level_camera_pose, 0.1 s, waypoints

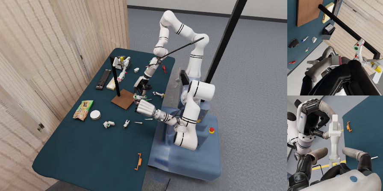R -21 813 680, 8 35 -93, -74 65 18, 30, tips 14 94 121, 4 122 151, -8 77 94, -25 82 78, -43 76 77. L -44 803 618, -41 29 86, -65 -76 -5, 17, tips 17 97 113, 44 113 140, 34 76 79, 51 74 70, 61 81 51. Camera 1053, 0 76 64, 100 0 0
R495703420508535407426565518030t500500500i500500500m500500500r500500500l500500500 L489701404459529586435424495017t500500500i500500500m500500500r500500500l500500500

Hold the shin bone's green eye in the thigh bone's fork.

R495704418508535407426565518029i500499500 L489701404459529586435424494000t500500501
